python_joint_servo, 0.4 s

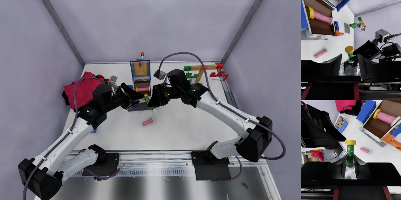R joints 41 82 72 -30 -28 23, 232 16 244, 22 80 -56, 59 -56 -57, 22. L joints -28 57 47 -14 16 -63, 251 77 268, 64 -68 -36, -1 -48 88, 55. Camera -114 14 860, 51 1 -86, -1 -100 -2
right.servo_j([0.710, 1.432, 1.261, -0.525, -0.480, 0.399])
right.gripper.move(0.022)
left.servo_j([-0.495, 0.986, 0.821, -0.238, 0.288, -1.100])
left.gripper.move(0.055)

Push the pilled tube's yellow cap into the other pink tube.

right.servo_j([0.700, 1.419, 1.254, -0.448, -0.475, 0.392])
right.gripper.move(0.000)
left.servo_j([-0.497, 0.989, 0.841, -0.230, 0.285, -1.098])
left.gripper.move(0.054)
